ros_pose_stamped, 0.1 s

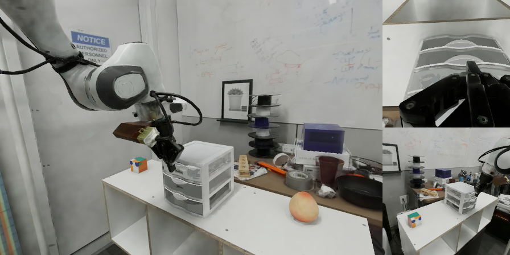R 588 -5 156, 26 0 -97, 2 100 0, 0. Camera 224 -394 381, 75 63 -19, 64 -77 -5
pose: {position: {x: 0.5881, y: -0.0047, z: 0.1561}, orientation: {x: 0.007, y: 0.991, z: -0.001, w: 0.131}}
gripper: {position: 0.0000}

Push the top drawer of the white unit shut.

pose: {position: {x: 0.5787, y: -0.0049, z: 0.1583}, orientation: {x: 0.008, y: 0.991, z: -0.001, w: 0.131}}
